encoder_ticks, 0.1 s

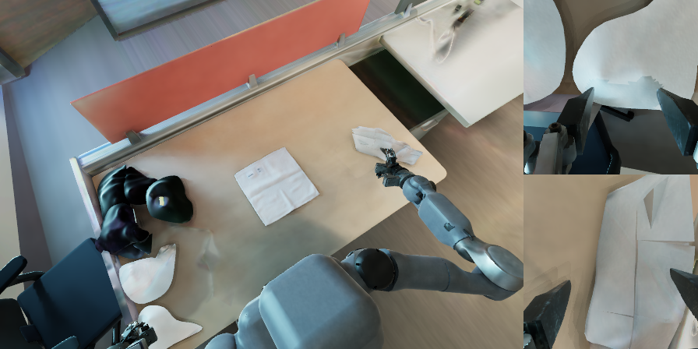R joints -145 36 87 99 -7 -1 -9, 305 -723 59, 71 -34 -61, 56 -26 79, 86. L joints 28 47 35 -129 -17 -14 40, 188 474 128, 18 -6 -98, -98 6 -19, 55. Camera 114 52 1155, 34 -20 -92, -51 -86 0
394,2460,3043,3173,1966,2032,1942,86,2361,2588,2442,584,1858,1893,2507,55

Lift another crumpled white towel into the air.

372,2513,3048,3211,1952,2047,1951,88,2359,2574,2485,540,1919,1957,2451,48
